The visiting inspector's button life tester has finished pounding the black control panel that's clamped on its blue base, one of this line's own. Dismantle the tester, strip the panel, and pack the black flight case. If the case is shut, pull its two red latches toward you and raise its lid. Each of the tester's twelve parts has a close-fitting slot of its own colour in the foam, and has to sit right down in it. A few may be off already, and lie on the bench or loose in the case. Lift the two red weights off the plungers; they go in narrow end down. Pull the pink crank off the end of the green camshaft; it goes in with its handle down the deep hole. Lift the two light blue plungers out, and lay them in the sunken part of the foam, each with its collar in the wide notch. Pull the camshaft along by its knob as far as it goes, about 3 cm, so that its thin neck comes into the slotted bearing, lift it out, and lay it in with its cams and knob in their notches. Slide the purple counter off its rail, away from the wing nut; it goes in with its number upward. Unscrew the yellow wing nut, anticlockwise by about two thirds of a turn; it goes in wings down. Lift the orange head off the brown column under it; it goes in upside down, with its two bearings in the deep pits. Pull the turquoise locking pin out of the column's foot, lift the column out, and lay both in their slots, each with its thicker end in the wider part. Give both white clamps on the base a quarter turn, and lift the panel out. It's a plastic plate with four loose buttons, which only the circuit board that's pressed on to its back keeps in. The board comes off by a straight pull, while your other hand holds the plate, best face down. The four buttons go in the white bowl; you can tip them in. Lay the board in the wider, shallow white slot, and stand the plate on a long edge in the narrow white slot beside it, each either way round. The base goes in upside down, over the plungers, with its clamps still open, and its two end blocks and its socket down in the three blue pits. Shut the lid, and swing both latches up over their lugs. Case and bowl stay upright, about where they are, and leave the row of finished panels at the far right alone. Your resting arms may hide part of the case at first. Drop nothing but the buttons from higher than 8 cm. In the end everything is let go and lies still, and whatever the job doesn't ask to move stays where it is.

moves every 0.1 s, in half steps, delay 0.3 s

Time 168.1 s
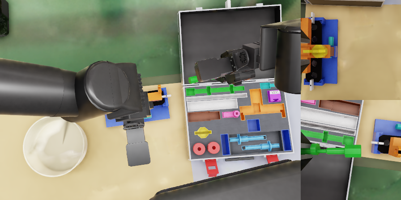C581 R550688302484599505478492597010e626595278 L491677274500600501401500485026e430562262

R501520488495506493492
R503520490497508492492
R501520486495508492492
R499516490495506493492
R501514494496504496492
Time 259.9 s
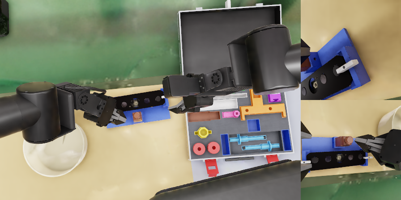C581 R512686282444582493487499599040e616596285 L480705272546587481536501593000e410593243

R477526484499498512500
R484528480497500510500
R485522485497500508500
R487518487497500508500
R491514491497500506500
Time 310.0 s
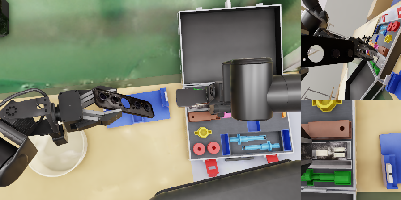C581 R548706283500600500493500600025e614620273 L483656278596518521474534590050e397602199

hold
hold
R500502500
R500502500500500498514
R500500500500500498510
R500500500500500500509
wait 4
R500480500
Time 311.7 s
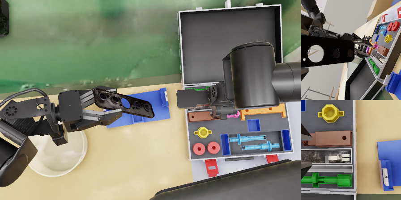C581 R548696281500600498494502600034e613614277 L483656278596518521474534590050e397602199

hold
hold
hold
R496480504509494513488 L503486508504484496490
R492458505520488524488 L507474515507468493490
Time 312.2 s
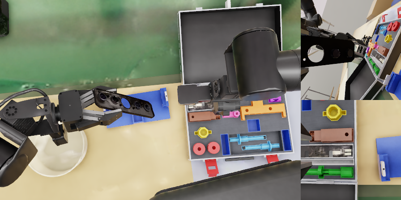C581 R548694283500600500493500600034e615608280 L483656278596518521474534590050e397602199

R493444509524486528492 L516474520505464490490
R487438511524486528500e564436480 L524480528505466490490
R487434515522488526500e556438479 L533482537505466490490
R482432522522488526500 L538484542505468492490
R489456513513492517500 L530488523503480494490
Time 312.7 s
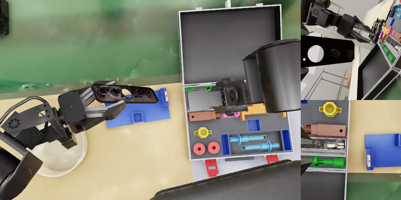C581 R544682285477596516485480597023e626600276 L485650285587510549451531581050e397603196

R487458511513492515500 L528490527503480492490
R478444518518490522500 L531492541505472492490
R483454515515492517500 L531492531505480494490
R484458517513494517500 L532494529505480494490
R472446522516490522500 L531496541505472492490
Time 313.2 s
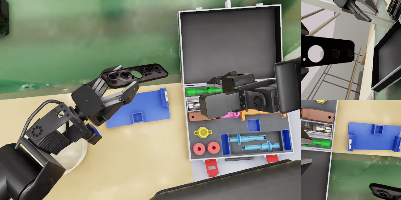C581 R539668290458586528483462591023e636591269 L492647295573503568434531569050e401611198

R482458517513492515500 L529496531503480492490
R478460516515492517500 L526498526505478492490
R468450523520490524500 L521498532507468493490
R480466516513494517500 L522498520503480492490
R482470519513494517500 L517500512503480492490
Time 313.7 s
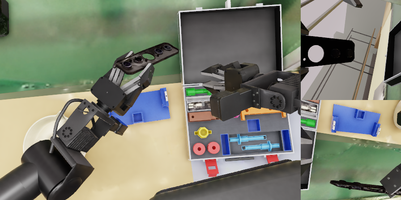C581 R533657294443575534483449584023e641587264 L497646303558498581423531556050e408621201

R472464522518490522500 L507502513505472494490
R482478517513494515500 L511504507503478494490
R485488515511494513500 L508504503500492496490
R479486514513494515500
R483492513511494515500
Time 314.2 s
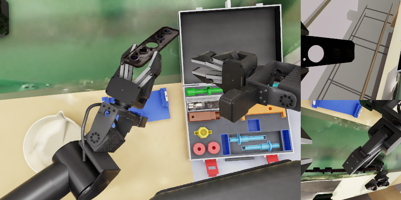C581 R526647299428558538487435575023e644586260 L500645307539491592414534539050e416630202

R485496507507494511500
R489502509507496509500
R485500507507496511500
R488504505507496509500
R488504505507496509500
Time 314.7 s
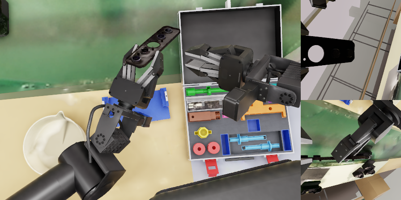C581 R522644302419544539492426567023e644587260 L501645307538491592415534539050e418632202

R486504505507494511500
R490504505505496508500
R496506502
R498504498
hold
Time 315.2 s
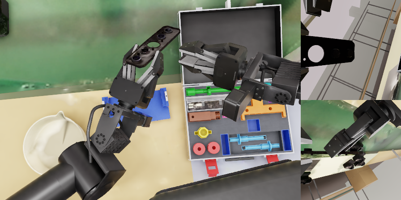C581 R518644304414534539497421562023e642589262 L501646307538491592415534539050e418632202

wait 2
R481510508
R467514515
R471510511
R475508512
R477508514
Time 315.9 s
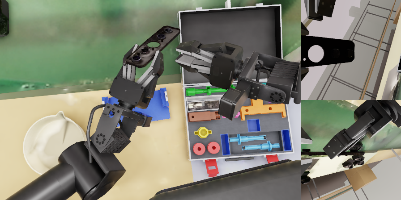C581 R515646305414534539497422562023e640591265 L501646307538491592415534539050e418632202

R477506510
R483506509
R485506509
R491502507
R492500505
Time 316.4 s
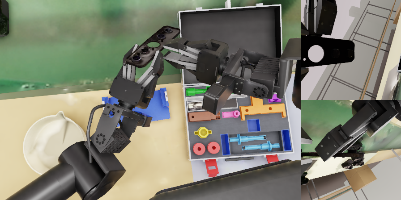C581 R510648307414534538497422562023e635594270 L501646307538491592415534539050e418632202

R489504507
R487504507
R492502505
R496500504
hold
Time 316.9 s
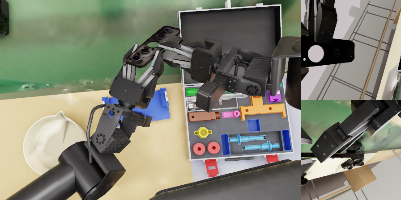C581 R507649308414534538497422562023e633595272 L501646307538491592415534539050e418632202

R500500504500500498477
R500498502500500498477
R500498502500500500488
hold
hold
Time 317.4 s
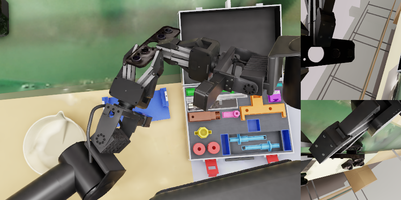C581 R506649309414534539497421561003e632596273 L501646307538491592415534539050e418632202

hold
hold
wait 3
L500498500500500500514
L500498500500500500513
L500498500500500500511
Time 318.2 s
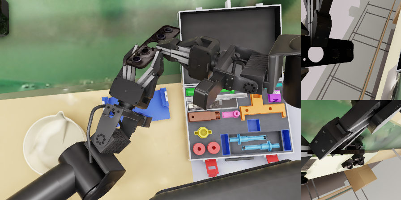C581 R506649309414534539497421561003e632596273 L501646307538491592415534539050e418632202

R500494504 L498506500
R500494504 L500506498
R500494504 L500506498
R500496504 L498504500
R500496504 L494518475
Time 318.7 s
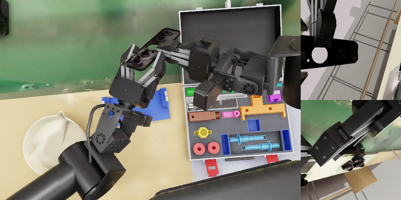C581 R507650308414535538496422562003e632596273 L501645307538491592415535539061e418632201

R500498504 L488530451
L486538434
L482534434
L462514456
L440496477
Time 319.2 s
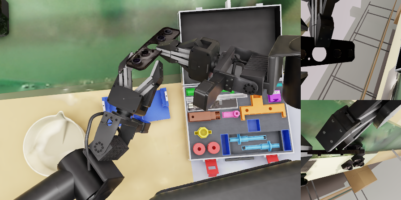C581 R506649309414535538496422562003e632596273 L499648299538490592415534539061e415630197

L429480488
L457488492
R483482486502494500498 L456496500
R466466471502490502498 L441498505
R457458462502486502498 L425500509
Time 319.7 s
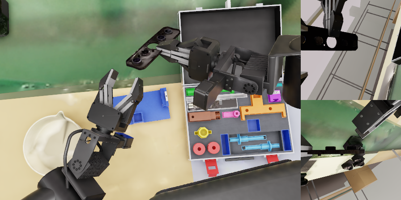C581 R507649309414535538496422562003e631595273 L486648293538491592414534539061e409622191

R474474476502490502498 L451500506
R466494473502494502498 L451502510
R453510460500494500498 L439502513
R443516445500490502498 L424504515
R463512461500492502498 L451502510
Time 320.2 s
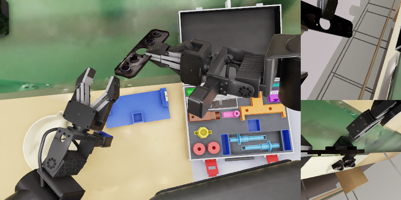C581 R497643302411532533493420559003e627596276 L471649295539491592415535539061e404614190

R465520463498494500498 L451504512
R455526460500494500498 L440506515
R446530447498492500498e451546510 L426506520
R467524465e470536501 L453502512
R467524465498496500498 L453504514
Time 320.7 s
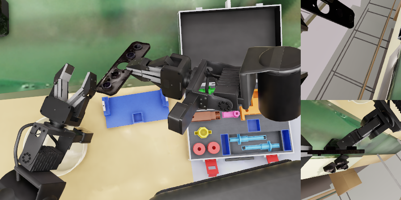C581 R487646293409530528491419558003e619602280 L458650298539492592415535539061e401610190

R455530462500496500498 L440508517
R446534449498494502498 L426508520
R467524465 L453502514
R469526465500494500498 L453506514
R457532462 L442510517
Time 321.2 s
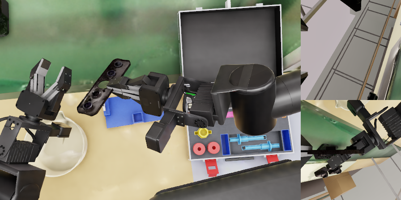C581 R475652284408530524489419557003e608610282 L443652301539492592415535539061e400608191

R448540451498494498498 L428512522
R467528463 L454506516
R469526467500496500498 L456508516e506514501
R459534462500494500498 L446514519
R450540451498492500498 L428518520
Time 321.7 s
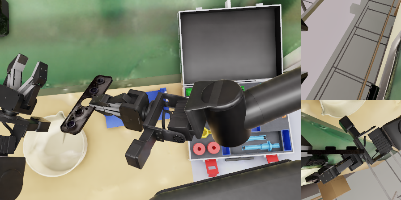C581 R465658276407529521487418556003e596617282 L428655305539492592415534539061e400608192

R467528467e467530483 L455514514
R469528465500496500498e470530481 L456510518
R459534460500496500498 L446516519
R450538451500494502498 L432520524
R467528465 L454510518
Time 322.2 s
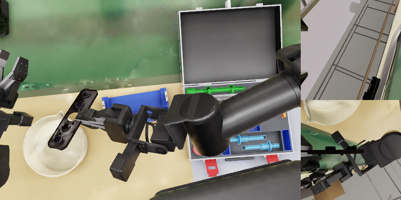C581 R456665269406529518485418555003e587623280 L417659309539492592415535539061e401611194

R469530467498494500498 L460518517
R457534462500492500498 L456534518
R454538458500492500498 L452538520
R469528467e473526469 L466524517
R476524476500494500498e480524472 L485508511
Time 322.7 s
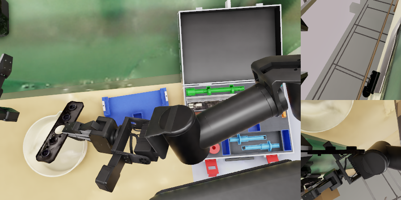C581 R445672260405527513484417554003e577628276 L403665313539492592415535539061e405617200

R476524478498494500498 L497500506
R476520480500494500498
R479516482
R485516485500494500498
R489512485e494514481
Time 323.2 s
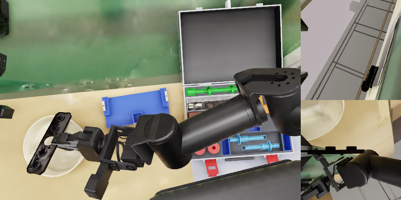C581 R437678254404526508482417552003e569632271 L399669315538492592414534539061e408621205

R491512489e498516480
R491512487498498500498
R489510487
R491510489500496500498
R495506490
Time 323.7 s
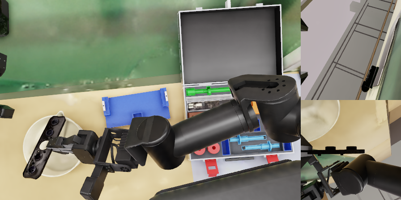C581 R434680252404526506481416551003e566634268 L399668315538491592415534539061e408621205

R500504496e503508490
R500502496e505508490
R502504496
R502504496
R502504498
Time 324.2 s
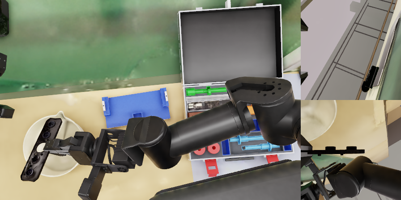C581 R433680251403525504480416551003e565634267 L399668315538491592415534539061e408621205

R502504498
R502504498
hold
hold
hold
R500500500484504501498
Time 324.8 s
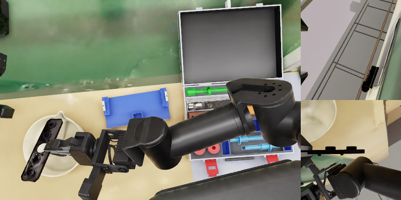C581 R433681251403526504480416551003e565635265 L399668315538491592415534539061e408621205

R500500500468508501498
R500500502462512501498
R500500502462512501498
R500498502462510503498
R500500504462512503498e513524463
R500500504464512501498e511524461
R500500500462512503498
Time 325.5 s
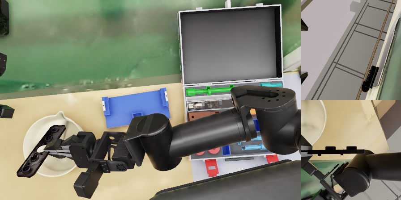C581 R433681250403526503486437577003e567639261 L399668315538491592415534539061e408621205

R500500502462512503498
R500502502462512501498
R500500502462510503498
R500498502462510503498
R500498502462512501498
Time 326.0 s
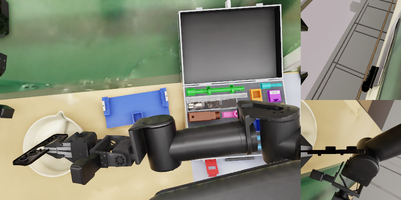C581 R433681251404526504496470595003e570643253 L399668315538491592415534539061e408621205

R498496500462512503498
R496496498462510503498
R498498500462510503498
R498498502462512503498
R498500502462512501498
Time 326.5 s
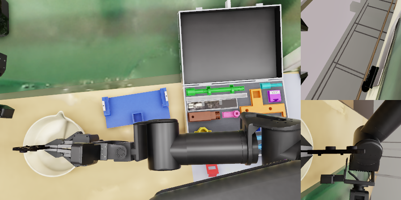C581 R433681251403526503505505600003e571646247 L399668315538491592415534539061e408621205

R498498500462510501498
R498496500462510503498
R498496500462512503498
R498498500462512503498e499502490
R498496500462510503498e499502494
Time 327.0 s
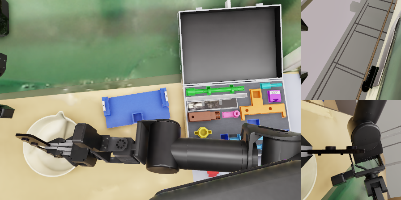C581 R433681251404526504513536592003e571648241 L399668315538491592415534539061e408621205

R500500502466510501498
R500498504464512501498
R498498500462510501498
R498496502462510503498
R498498502462512503498
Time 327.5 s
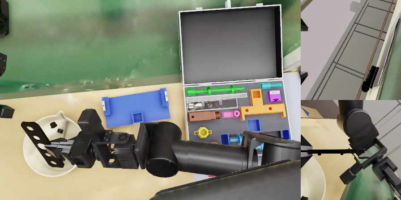C581 R433681251404526504521565573003e570649237 L399668315538491592415534539061e408621205

R500500500462512501498e498500496
R500500500462510501498e500500502
R500502502466508501498
R500502504464510501498
R498500500462512501498
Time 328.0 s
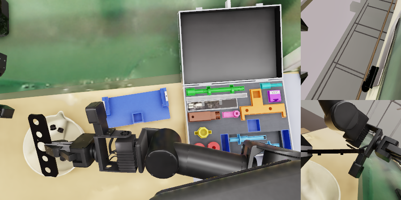C581 R433681250403526504525587543003e570649232 L399668315538491592415534539061e408621205

R498500500462512501498e499500494
R498500498462510501498e500500502
R500502498464508501498
R500500502464510501498
R500500500464510501498
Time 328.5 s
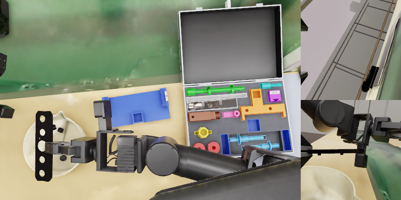C581 R433681251403526504526596505003e569649230 L399668315538491592415534539061e408621205

R498498500464510503498
R498500498462510503498
R498500496462510501498
R498500496464510501498
R496498496464508501498
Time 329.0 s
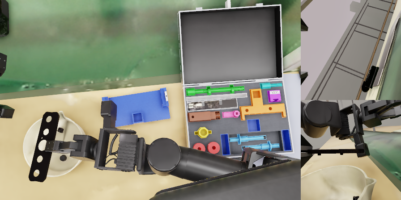C581 R433681251403525504523593472003e569650229 L399668315538491592415534539061e408621205

R496498496464508501498
R498494498464510503498
R498494498464510503498
R498498498464508503498e499500506
R496498498464508501498e499500508
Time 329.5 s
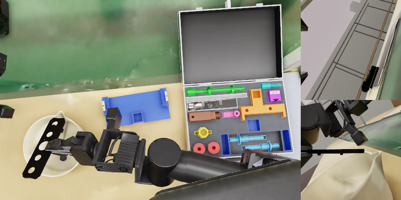C581 R433681251404526505518578440003e569650228 L399668315538491592415534539061e408621205

R498496500480506500498
R498494498
hold
hold
hold
